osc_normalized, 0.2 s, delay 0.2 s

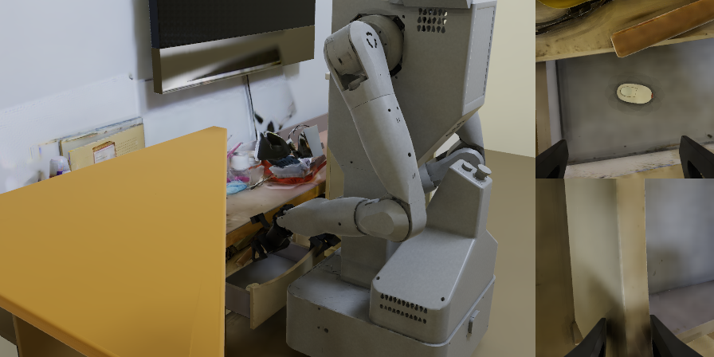R 296 -128 96, 47 14 -87, 88 2 47, 28. L 339 132 180, 57 -8 -82, -15 -99 0, 73. Camera -694 1530 1081, 55 -76 -34, -81 -59 0

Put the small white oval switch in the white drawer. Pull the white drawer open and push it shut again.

[0.161, 0.004, 0.005, 0.000, 0.000, 0.000, 0.63, 0.000, 0.000, 0.000, 0.000, 0.000, 0.000, -0.66]
